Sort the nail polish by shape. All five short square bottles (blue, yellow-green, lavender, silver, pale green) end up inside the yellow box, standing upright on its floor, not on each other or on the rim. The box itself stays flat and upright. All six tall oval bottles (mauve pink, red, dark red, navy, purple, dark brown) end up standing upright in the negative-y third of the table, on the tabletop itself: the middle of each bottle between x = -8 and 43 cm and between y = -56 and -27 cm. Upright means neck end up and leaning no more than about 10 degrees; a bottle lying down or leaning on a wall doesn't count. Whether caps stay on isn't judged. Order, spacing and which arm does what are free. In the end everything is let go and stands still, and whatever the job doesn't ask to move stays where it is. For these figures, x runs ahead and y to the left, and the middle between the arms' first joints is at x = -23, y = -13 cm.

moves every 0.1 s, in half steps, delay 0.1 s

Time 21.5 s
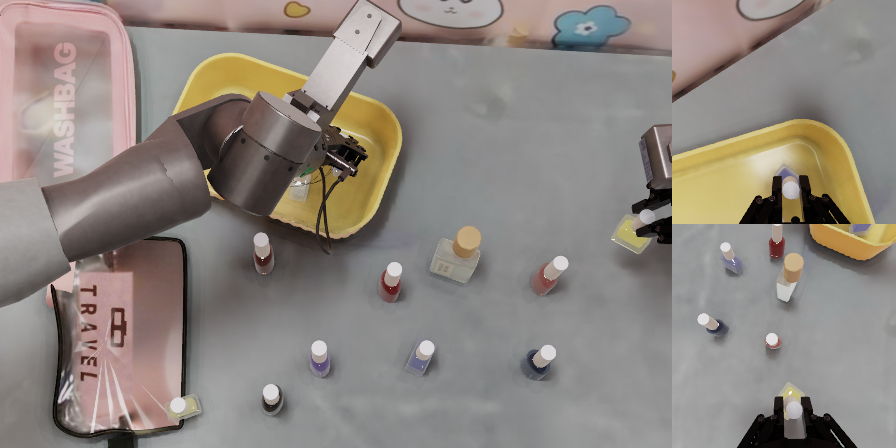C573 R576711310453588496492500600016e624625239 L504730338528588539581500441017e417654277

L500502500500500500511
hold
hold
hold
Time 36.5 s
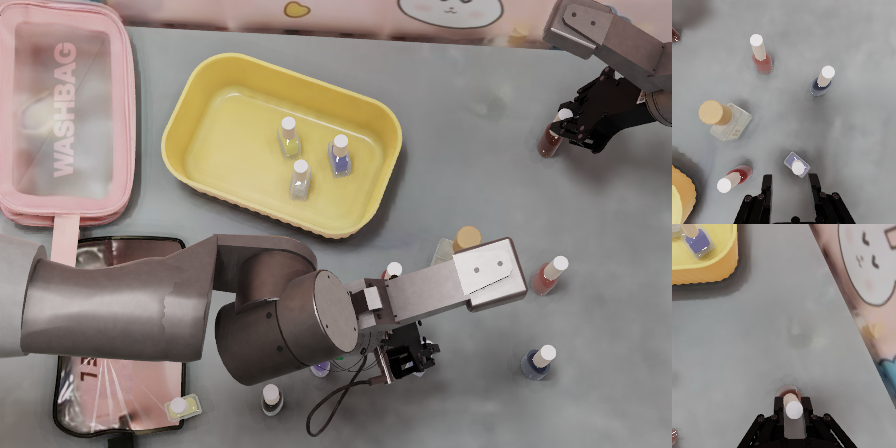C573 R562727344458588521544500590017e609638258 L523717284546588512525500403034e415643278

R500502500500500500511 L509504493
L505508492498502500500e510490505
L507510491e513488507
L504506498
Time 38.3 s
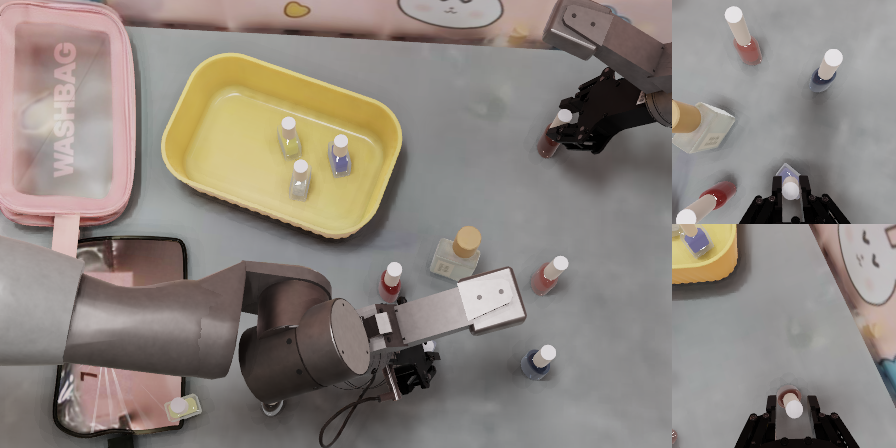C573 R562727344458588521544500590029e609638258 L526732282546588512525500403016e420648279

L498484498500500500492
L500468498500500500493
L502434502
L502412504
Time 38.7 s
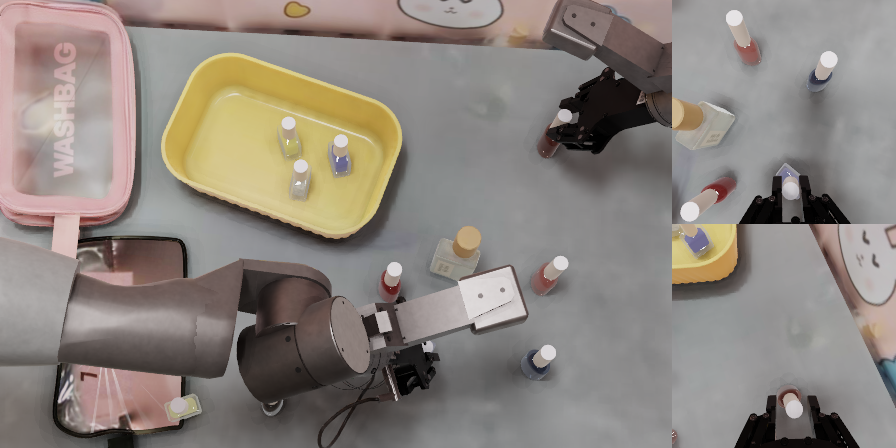C573 R562727344458588521544500590029e609638258 L525728282545589511525499403016e419647279

L505408508
L504416506
L503450506
L503480506
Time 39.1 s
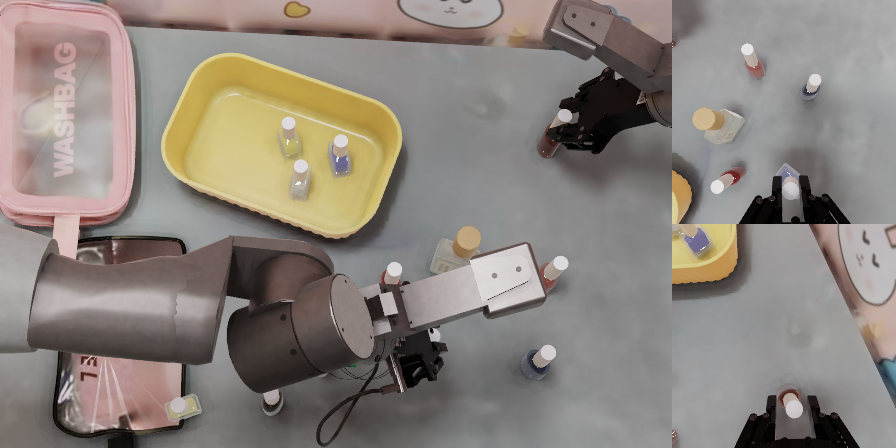C573 R562727344458588521544500590029e609638258 L525712282546588511525499403016e418640279

hold
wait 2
L491482509
L482466522
L469468541
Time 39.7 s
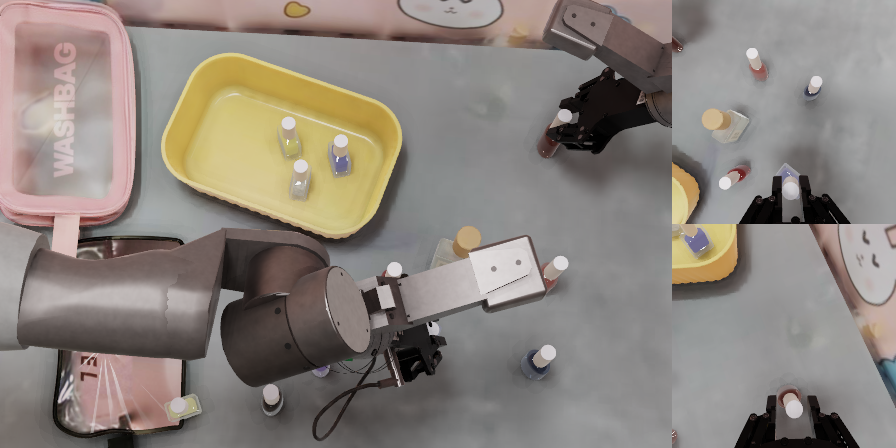C573 R562727344458588521544500590029e609638258 L524709283546588511524500403016e416638279

L460478554
L455486560e460468475
L455490558e466462477
R500476500 L449496561
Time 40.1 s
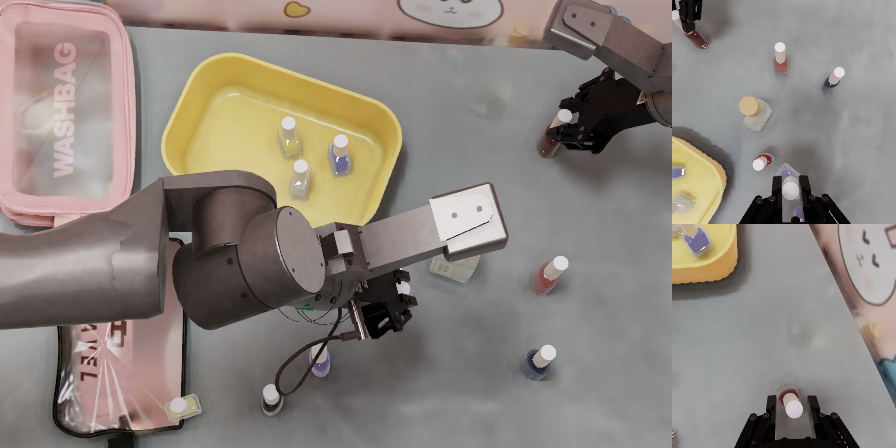C573 R562727344458588521544500590029e609637257 L517705292546588511523499403016e408634274

R500452500 L451498560
R491432493 L451500558
R483428483500498500500 L453500556
R485454487 L471500537e491478491
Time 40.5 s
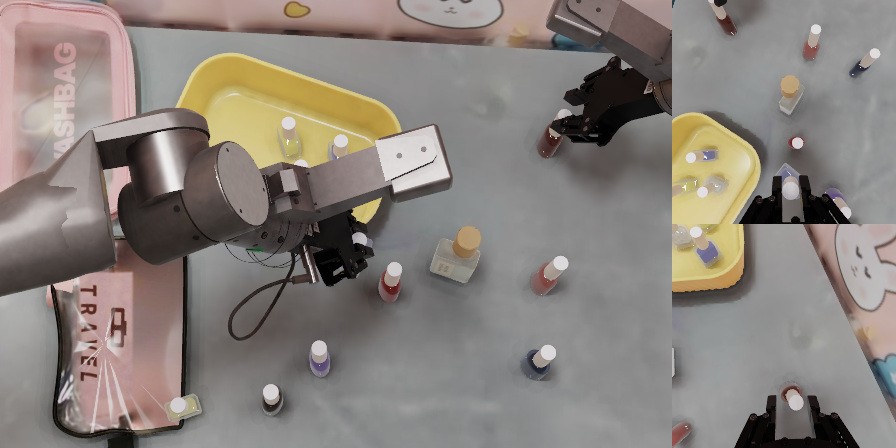C573 R561718342458589520543500590029e611634256 L507704304546588511523500403016e403630270

R476468480500496500505 L471500537e493478491
R465472463500494498505 L460500546
R450472454500492498500 L449502561
R450478452500494498500 L451502560
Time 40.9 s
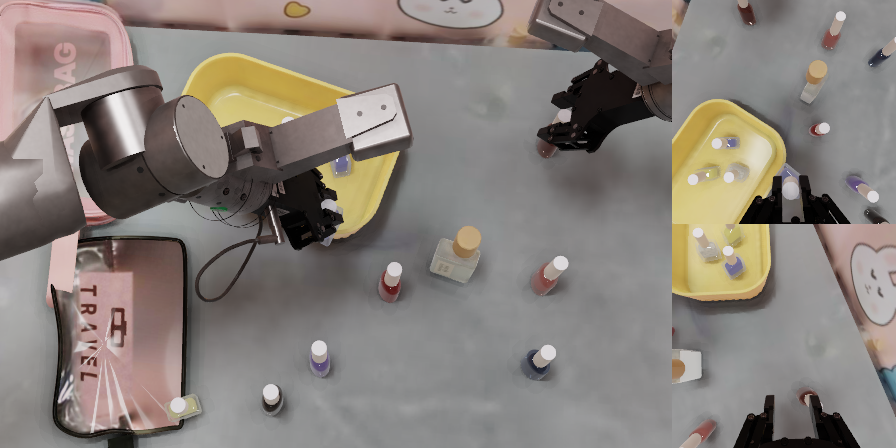C573 R555712337459589519540499592033e613630254 L500704312546588511523500403016e400627268

R448486450500494498500e513504489 L451506558
R448490450498492500500e509508491 L451508558
R445498448498492500500 L452516554
R449500448498494498500 L454522554
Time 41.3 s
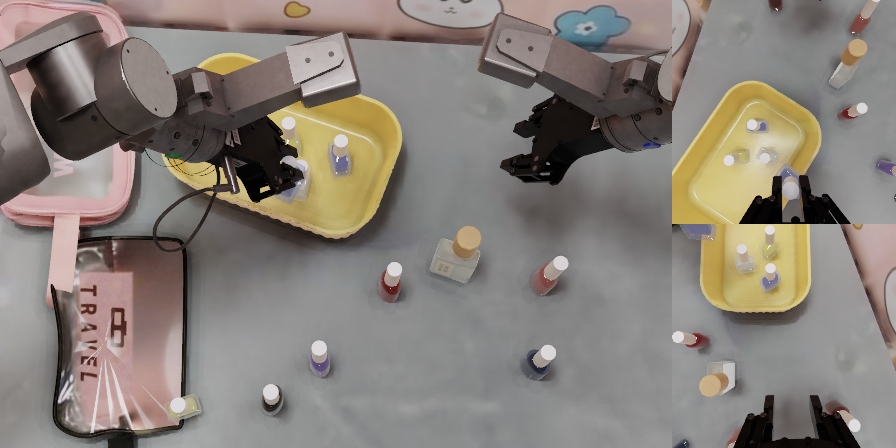C573 R545709327459590517536499593033e615629252 L491706323546588511524500403016e399626267

R447500446498492498500 L460530546
R447498448498492498500 L463536539
R447498448498492498500 L471540531
R445500446498492498500 L476542526
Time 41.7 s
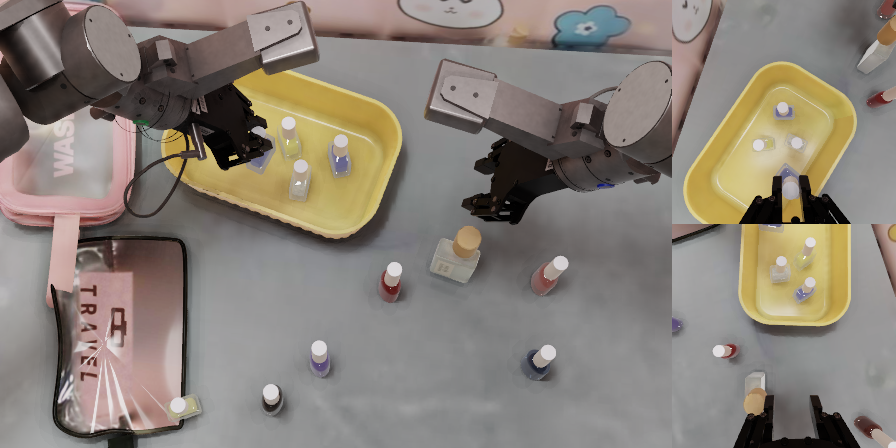C573 R535709317460591514532499595033e615629252 L483711332546588512524501403016e400628267

R447500446498492498500 L483542517e505528508
R445500446498492498500e493516509 L487540511e504530506
R445500446500492498500e489516511 L493536507
R443500445498492500500 L494536504
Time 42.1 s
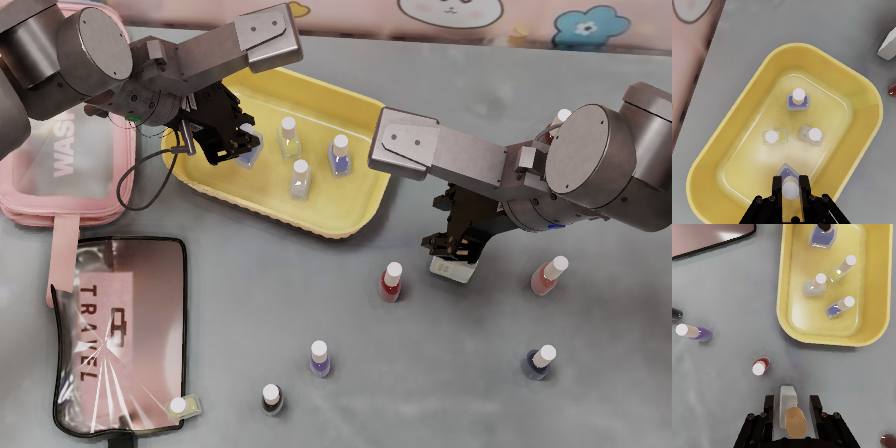C573 R524709308462592512528499596033e613631254 L480719336546588512525500403016e401632269

R447500444498492498500 L496532502
R447500446498492498500 L496530502
R445500445498492498500 L498528502
R447500446498492498500 L498528500
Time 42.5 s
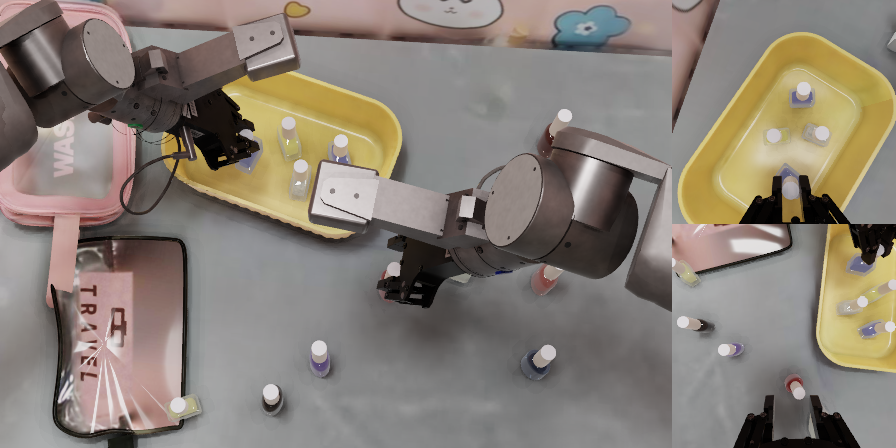C573 R514709298462592510523499597033e609633258 L480724337546588512525500403016e401634269

R447500444498490498500e468488525 L498526498
R449502446500492498500e464480525 L498522500
R456502454502492496500 L498520500
R458502455500492496500 L498518500
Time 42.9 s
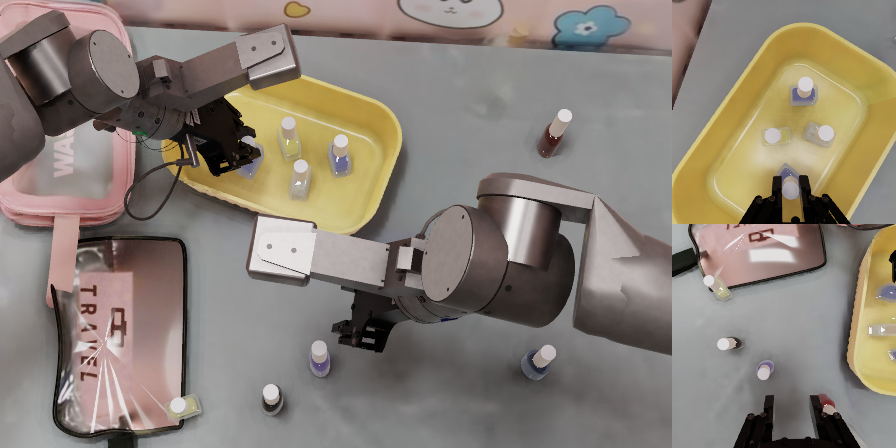C573 R503710288463593508519499598033e603632262 L480728336546588512525500403016e402636270

R460504459498494498500 L498512500498500500515
R462504459498494498500e464476519 L500506500500500500515
R469506465498494498500e461462517 L500504500500500500511
R476506474502494496500 L500504498
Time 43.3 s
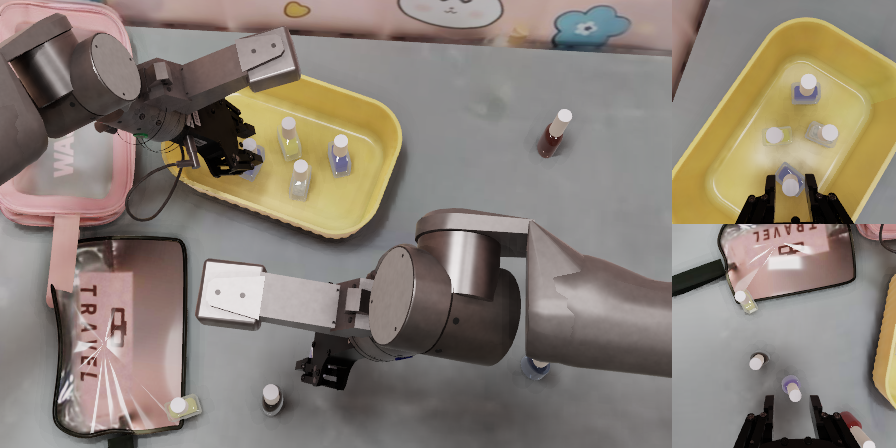C573 R495710280464593505515500599033e596632266 L479730337546588512525500403028e403637271

R478508476
R478508472500496498500e469476511
R480510474e469470509
R487510483502496496500
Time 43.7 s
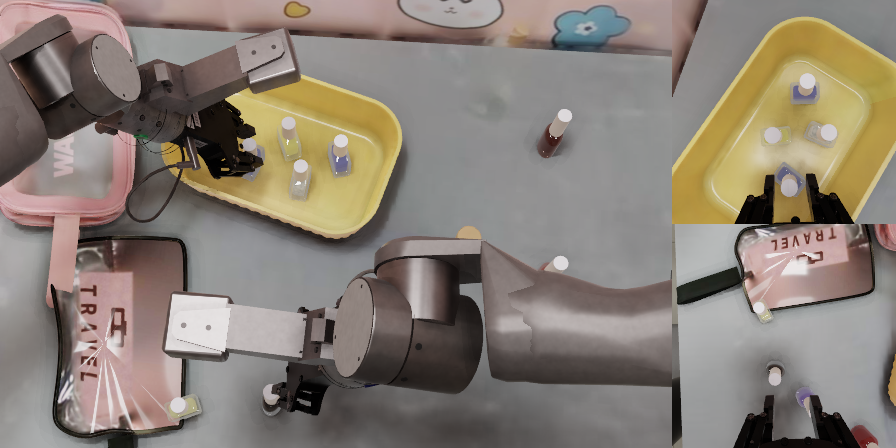C573 R490712275465593505513500599033e589628269 L479730337546588512525500403029e403637271

R489512485
R491510487
R495508490498498500500e486480501
R495510492e484476501
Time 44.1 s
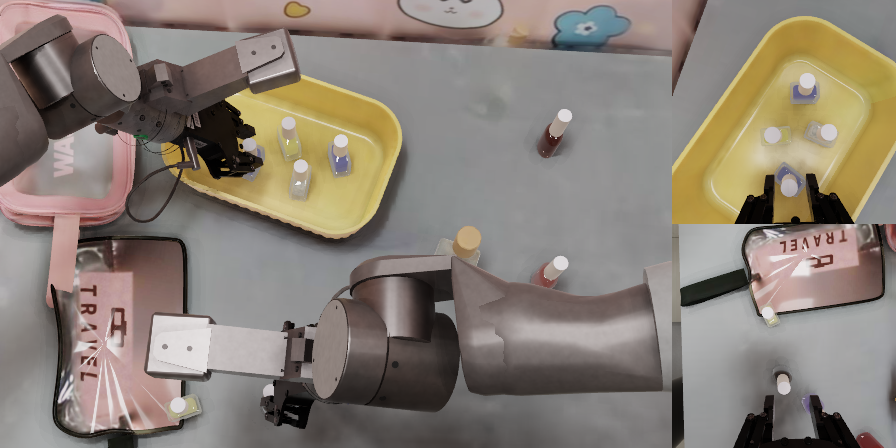C573 R487714272465594505511499599033e585626270 L479730337546588511525500403029e403637271

R500510498
R500510496
R498510496
R500514496
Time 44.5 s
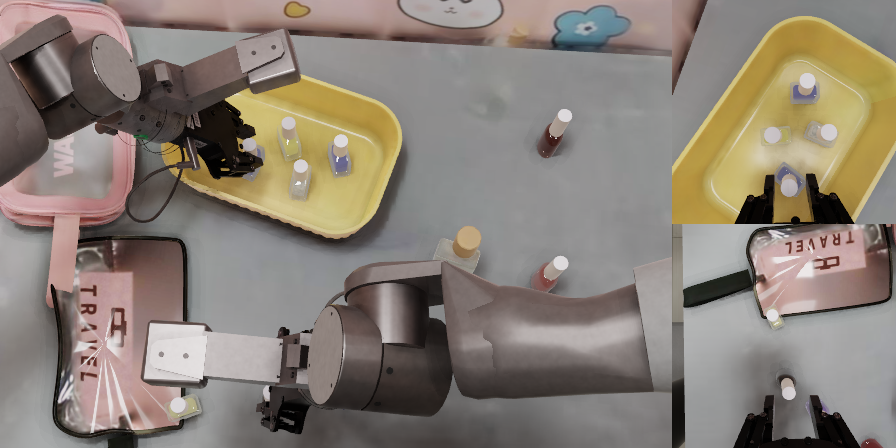C573 R486715271465594504510499599033e583624270 L479730337546588511525500403029e403637271

R500510496
R502506498e494492501
Re494490501
hold
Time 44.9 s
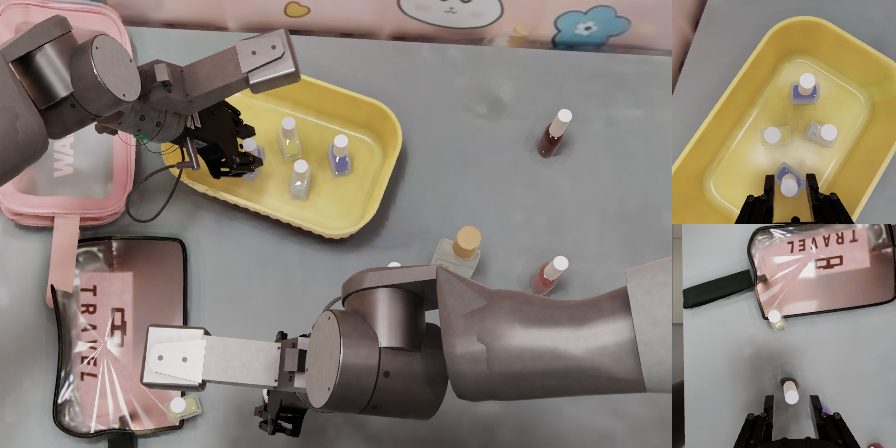C573 R486717271465594504511499599033e582624271 L479730337546588511525500403029e403637271

hold
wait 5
R500520500
R500540502
R500544500
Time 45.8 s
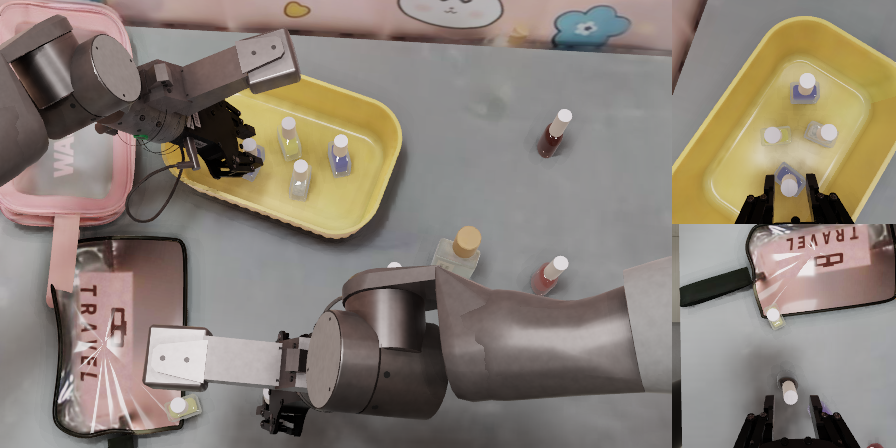C573 R486719271465594504510499599033e582625271 L479730337546588511525500403029e403637271

R500540498
R500530498
R500522500
R498512502500500500474
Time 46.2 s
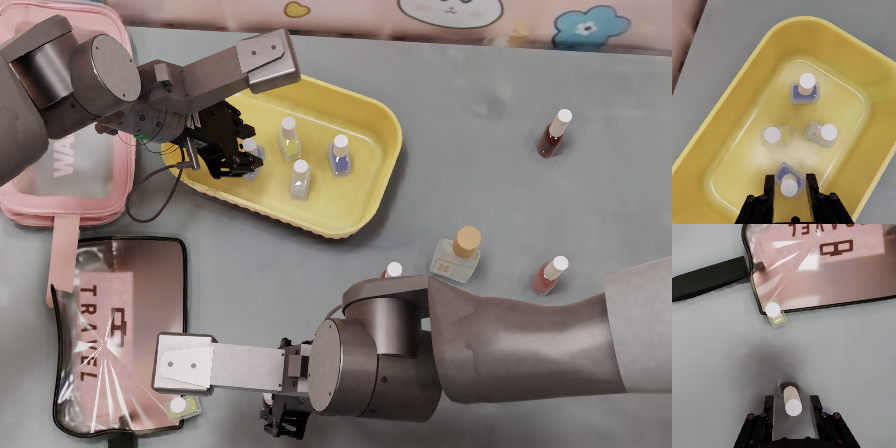C573 R486726271466594504510500599033e581629272 L479730337546588511525500403029e403637271

R500506502500500500474e502516500
R500502500500500500484e504514500
R500500500500500500493
R500486500500500500493
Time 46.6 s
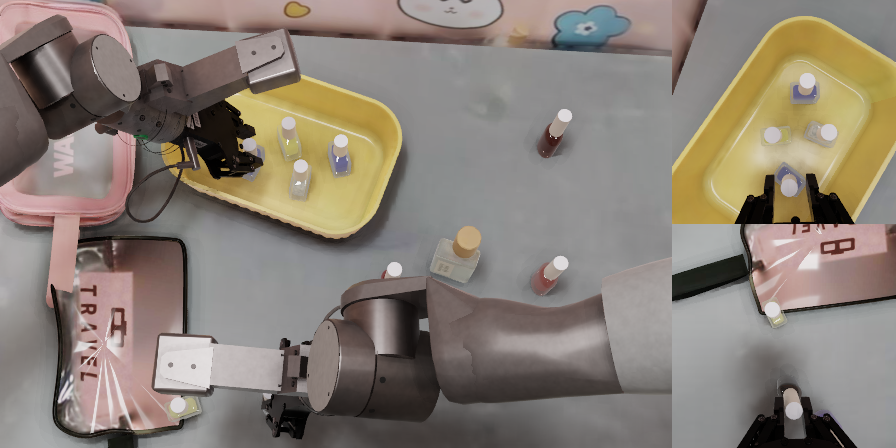C573 R486727271466594504510500599016e581630272 L479730337546588511525500403029e403637271

R500472500500500500493
R498444502
R498424502
R497418506
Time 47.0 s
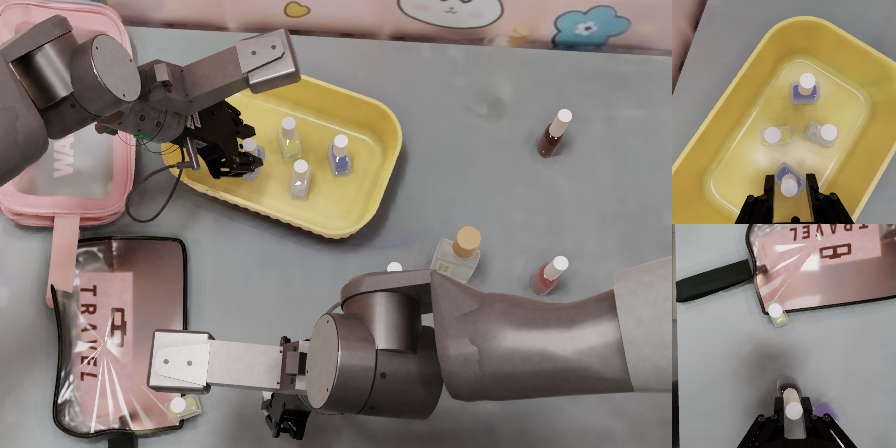C573 R486720270466594503510501599016e582627271 L479730337546588511525500403029e403637271

R497424506
R498456504
R498484504
hold
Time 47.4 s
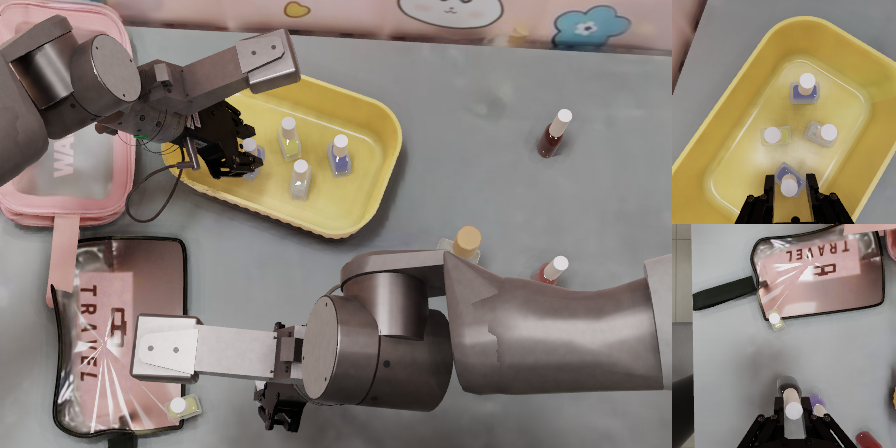C573 R486709271466594504510500599016e584620269 L479730337546588511525500403029e403637271

hold
R504474504
R509450507
R520438522
R533442529e533446469
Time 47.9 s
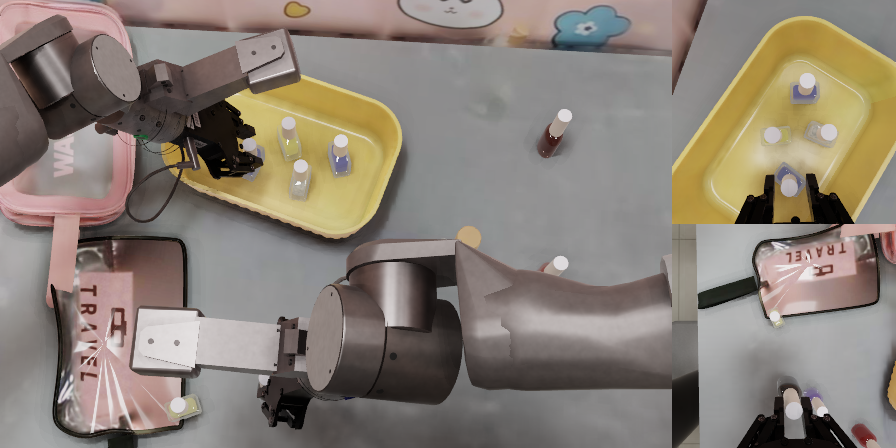C573 R488703272466594503510501600016e586617268 L479730337546588511525500403029e403637271

R522464524e516448477
R531476531
R545480536
R554482548
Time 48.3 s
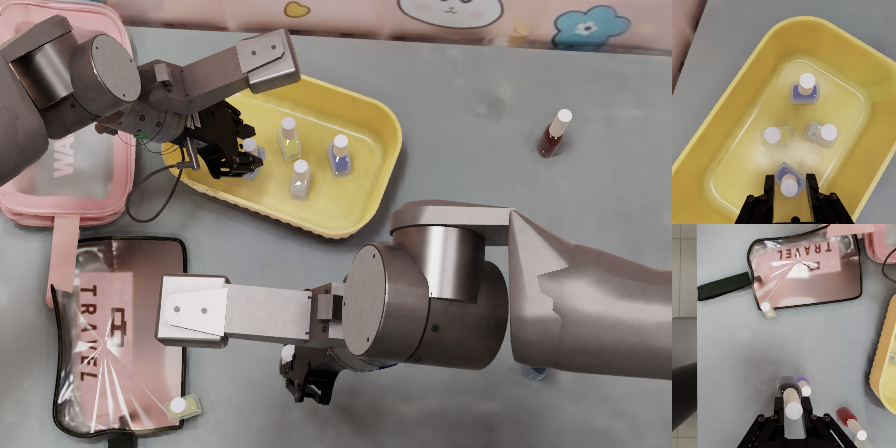C573 R494696276466594503509500600016e591609263 L479730337546588511525500403029e403637271

R556488549e536478471
R556494547e532478471
R559496551
R556498549 L500476500
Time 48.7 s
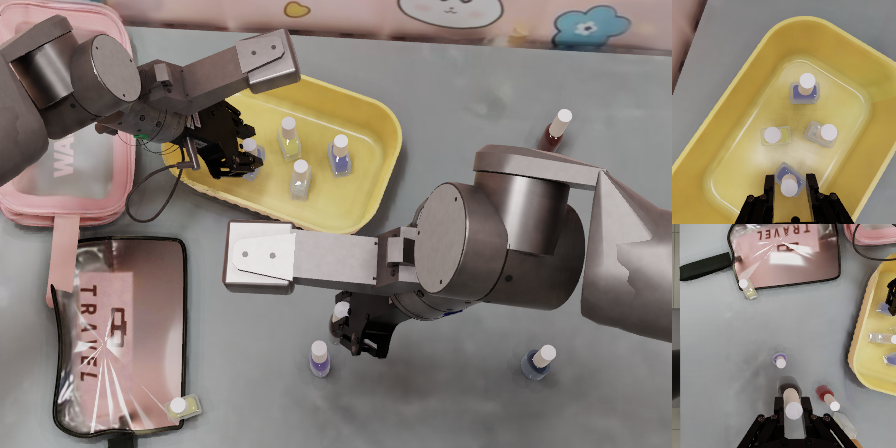C573 R505694285466594503509500600016e599606258 L479730337546588511525500403029e403637270

R556498549 L500452500
R556498547 L507438489502504500500
R556498547 L514438473502508500500
R556498547 L518454454502514500500
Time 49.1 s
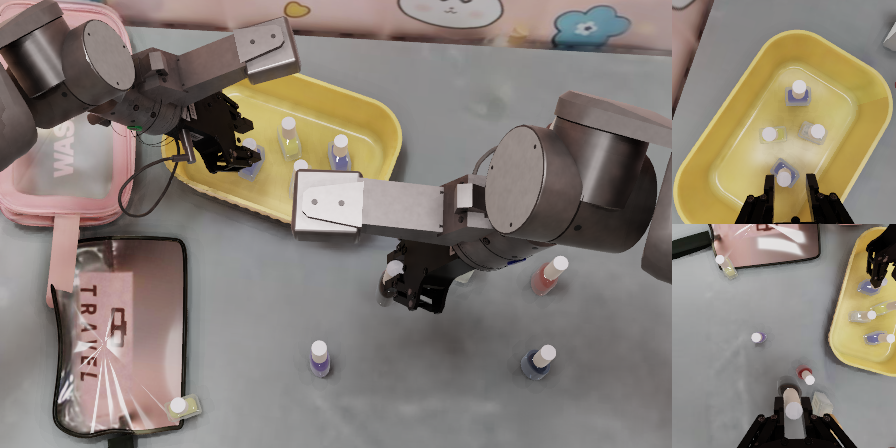C573 R516694294466594503509500600016e604606254 L480722334546588510523499403029e401634269

R556498549 L521466444502516500500
R556500547 L523480436500516500500
R558500547e519514490 L522488434500518500500e483508483
R558500547e517516492 L522494432498518500500e485512485
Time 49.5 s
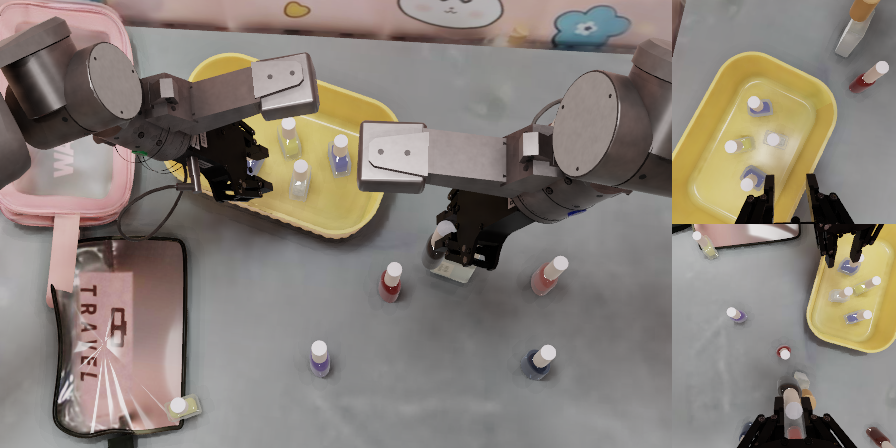C573 R527694303466594503509500600016e607606251 L484716323547588506511501401029e397631266

R554500546 L526496432498518498500
R556502545 L524498432500518498500
R558504547 L524498434500518500500
R556508545 L521498438500516500500
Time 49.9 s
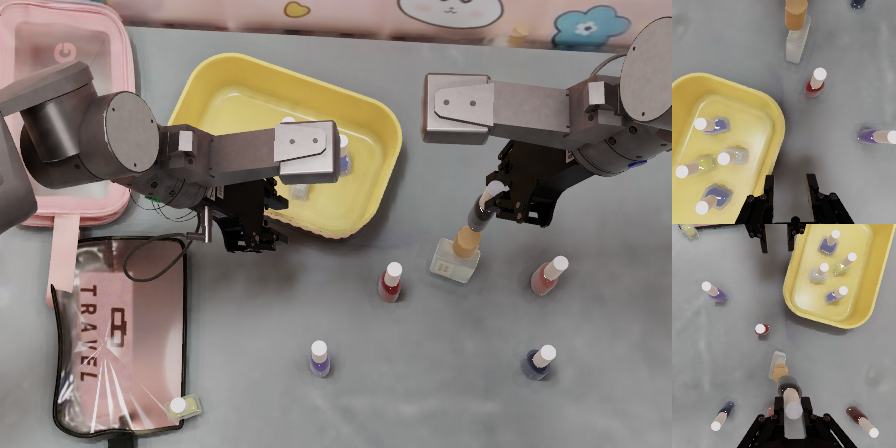C573 R539693312466594503509500600016e609608250 L489716309547588499498500400029e395632263

R556514543 L519498442500514500500
R556522541 L516500450500514500500
R556528541e505532510 L516500454500512500500
R549538538e503536514 L514500457500510500500e496512496
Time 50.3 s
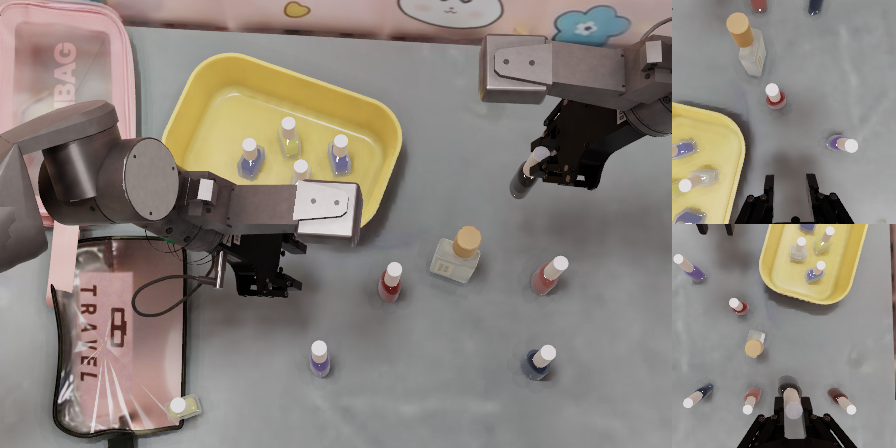C573 R550696321466594504509499600016e610611251 L493716298547588494488499401029e394632263

R541544535 L513500461500510500500e496514496
R534548525 L513500463500510498500
R528552520 L511500467500510500500
R519550512 L511500469500508500500
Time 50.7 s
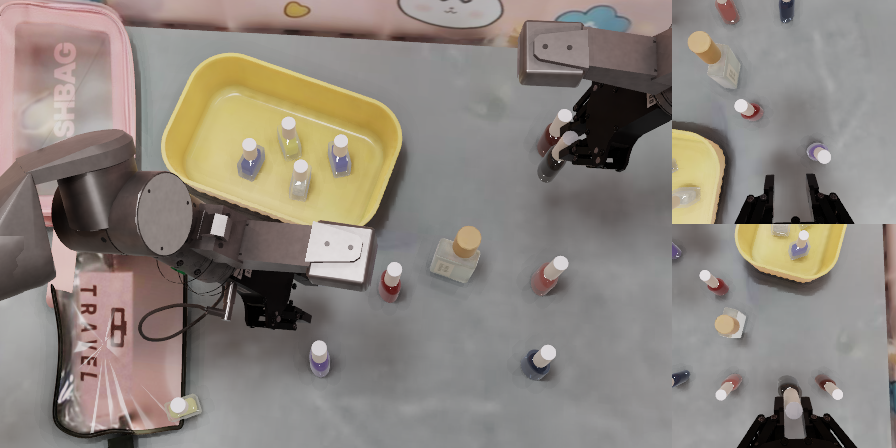C573 R558704327465594504510499600016e610617254 L495716291546588491481500402029e394633262

R515548511 L510500473500506500500
R511546507 L508502475500506500500
R508544505e501532508 L506502477500506500500
R506540503e501530506 L506502479500506500500
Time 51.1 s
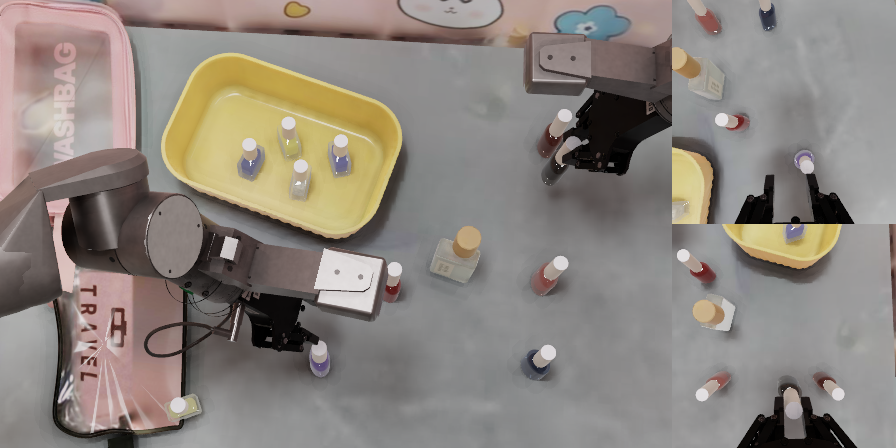C573 R561713329466594504510499600016e609621256 L497716286546588489476500403029e394634263

R502534502 L506502481
R502532502 L506504481500504500500
R500530502 L505506484
R500528502 L503504490
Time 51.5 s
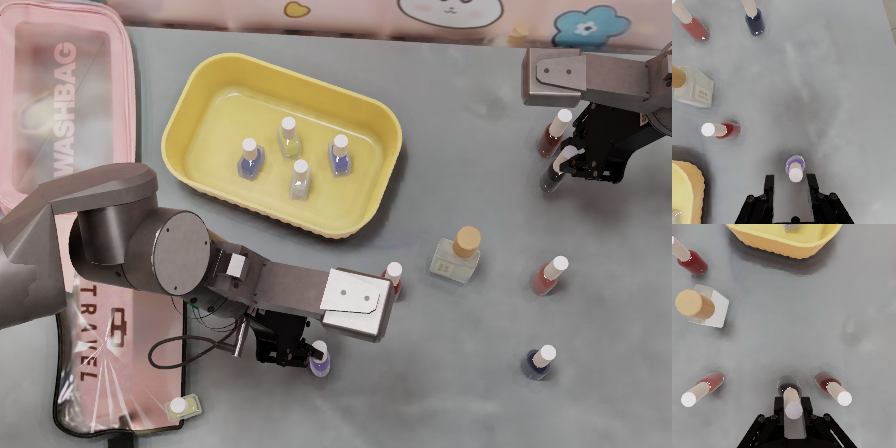C573 R561720330466594504510500599016e608626257 L498716282546588487474500404029e395634263

R502524502 L501502494
R502516500
R500514500
R500516500
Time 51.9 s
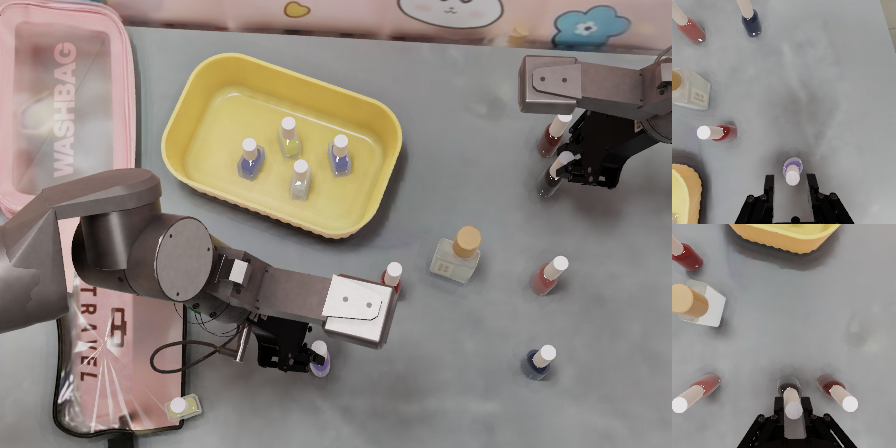C573 R561723330466594504510500599016e608628258 L498717282546588487473500404029e395634263

R500514500
R500514500
R500516502
R500512500500500500515
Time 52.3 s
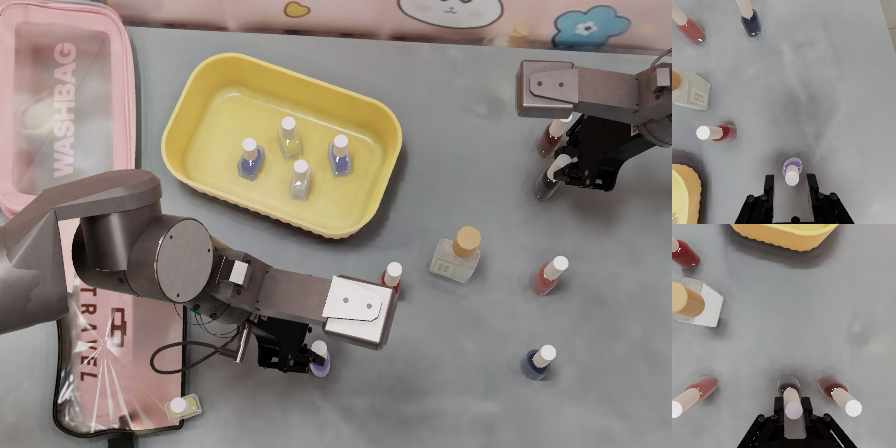C573 R561726330466594504510500599016e608629258 L498717281546588487473500404029e395634263

R502506500500500500515
R502502502502500500512
R502504502
R500504500
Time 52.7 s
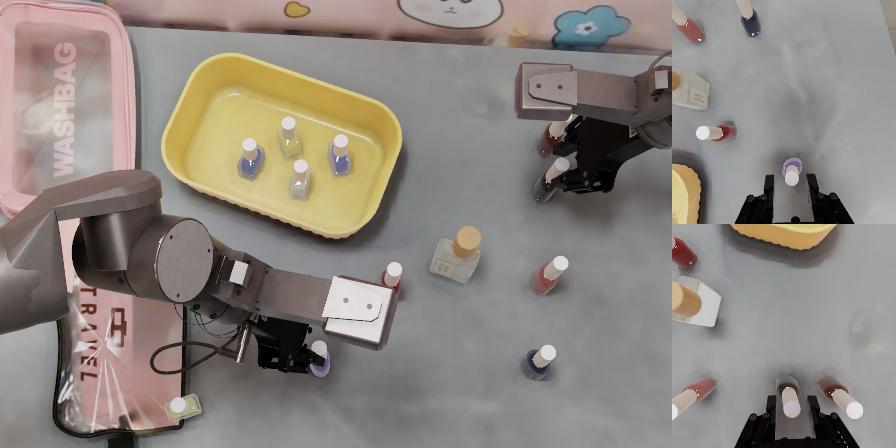C573 R561727330465594504510499599029e607630259 L498717281546588487473500404029e395634263

R500502498
hold
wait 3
L500520500
L500540498
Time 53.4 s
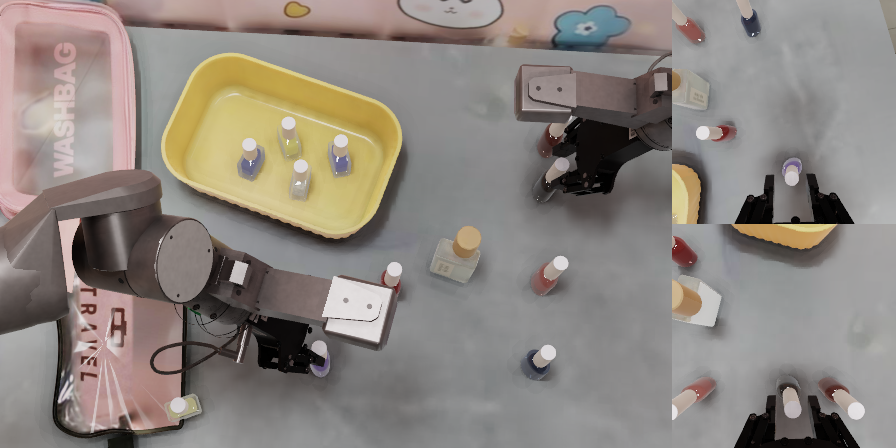C573 R561727330466594504510499599030e608630258 L499717281546588487473500404029e395634263

L498544498
L498538498
L498528502
L498522502
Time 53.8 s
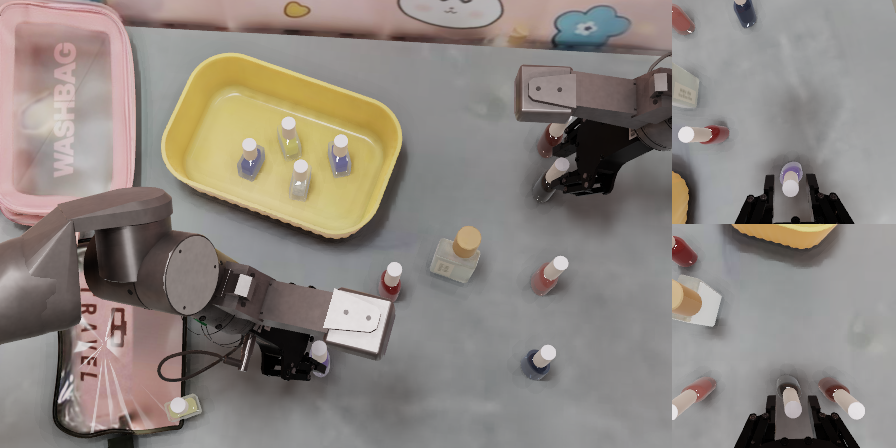C573 R561727330466594504510499599030e608630258 L499725281546588487473500404029e396637265

L500512504500502500478
L500504502500502500478
L500500502502500500487
L498500502502500500492
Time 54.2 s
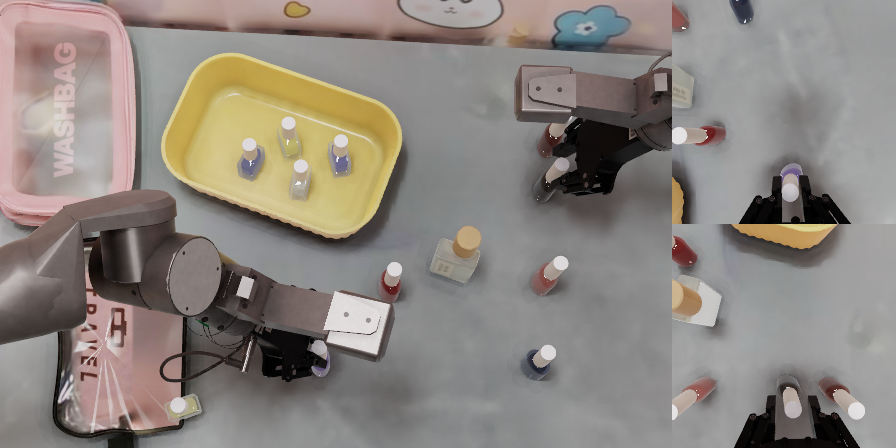C573 R561727330466594504510499599030e608630258 L499727281546588487473500404016e397638265

L498486502500500500492
L498472502500500500492
L502442504
L502422504
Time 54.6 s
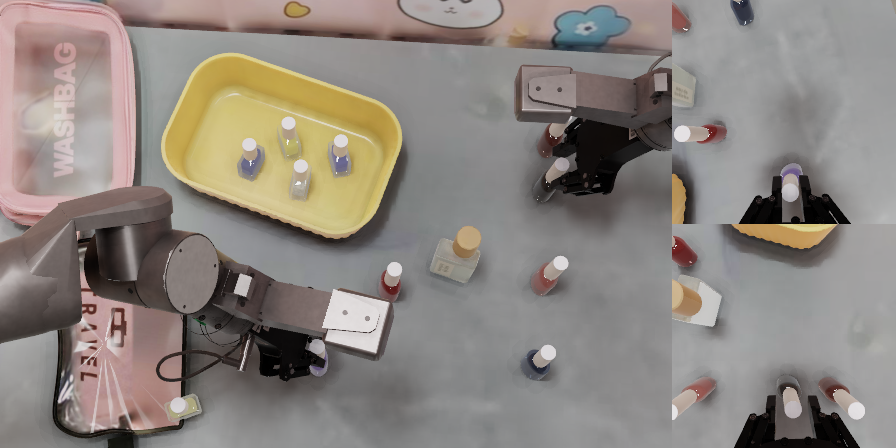C573 R561727330466594504510499599030e608630258 L498724280545588486473499404016e396637264

L503418508e487486485
L503426508e489490487
L504456506
L502484504
